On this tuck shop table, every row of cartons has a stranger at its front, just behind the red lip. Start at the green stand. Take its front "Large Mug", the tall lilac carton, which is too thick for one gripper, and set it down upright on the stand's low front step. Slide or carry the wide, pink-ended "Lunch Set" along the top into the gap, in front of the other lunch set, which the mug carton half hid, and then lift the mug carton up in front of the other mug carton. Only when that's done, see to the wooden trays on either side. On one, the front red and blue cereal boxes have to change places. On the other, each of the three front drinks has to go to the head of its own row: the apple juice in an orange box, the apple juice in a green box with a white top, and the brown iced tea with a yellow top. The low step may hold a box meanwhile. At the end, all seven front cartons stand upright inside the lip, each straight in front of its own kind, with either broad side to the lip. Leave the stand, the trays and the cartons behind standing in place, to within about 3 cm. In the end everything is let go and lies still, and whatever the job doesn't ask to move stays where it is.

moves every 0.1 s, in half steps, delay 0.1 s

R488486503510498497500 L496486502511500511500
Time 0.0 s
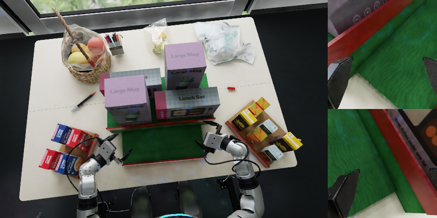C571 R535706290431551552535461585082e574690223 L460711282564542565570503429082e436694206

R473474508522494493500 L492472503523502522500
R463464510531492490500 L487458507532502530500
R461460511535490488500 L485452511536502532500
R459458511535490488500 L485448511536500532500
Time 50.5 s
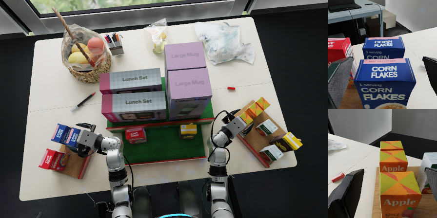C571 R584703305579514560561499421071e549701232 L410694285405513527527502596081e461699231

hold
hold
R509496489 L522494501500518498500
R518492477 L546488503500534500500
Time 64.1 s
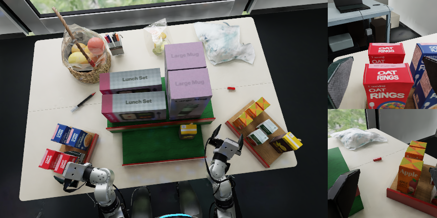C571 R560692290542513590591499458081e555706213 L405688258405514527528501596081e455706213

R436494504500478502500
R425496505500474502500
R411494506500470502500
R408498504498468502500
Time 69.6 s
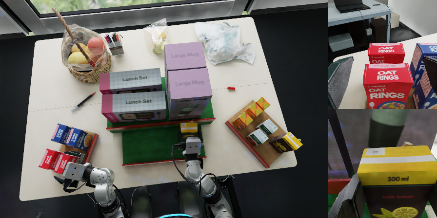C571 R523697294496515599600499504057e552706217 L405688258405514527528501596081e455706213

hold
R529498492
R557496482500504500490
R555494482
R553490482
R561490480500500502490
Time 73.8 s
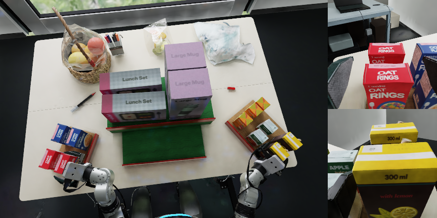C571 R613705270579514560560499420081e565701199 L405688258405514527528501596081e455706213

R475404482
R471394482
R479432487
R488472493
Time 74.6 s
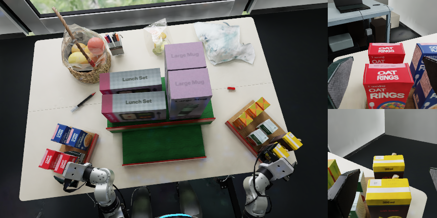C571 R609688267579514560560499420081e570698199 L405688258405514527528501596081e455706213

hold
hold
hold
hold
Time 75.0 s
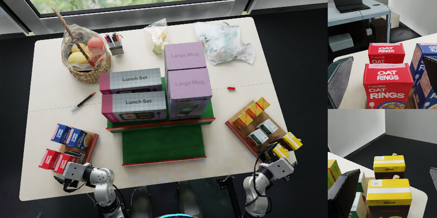C571 R609688267579514560561500421081e570698199 L405688258405514527528501596081e455706213

hold
hold
hold
hold
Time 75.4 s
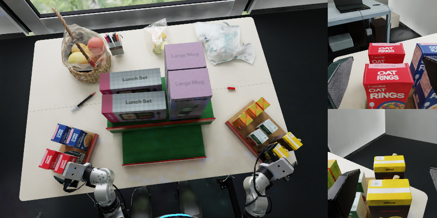C571 R609688267579514560561500421081e570698199 L405688258405514527528501596081e455706213

hold
hold
hold
hold
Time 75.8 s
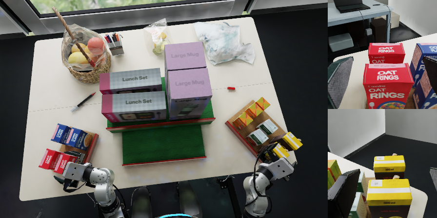C571 R609688267579514560561500421081e570698199 L405688258405514527528501596081e455706213

hold
hold
hold
hold
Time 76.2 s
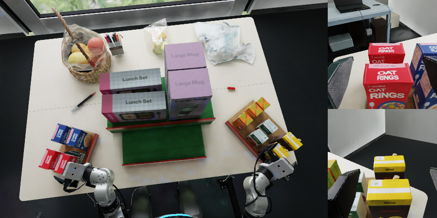C571 R609688267579514560561500421081e570698199 L405688258405514527528501596081e455706213

done
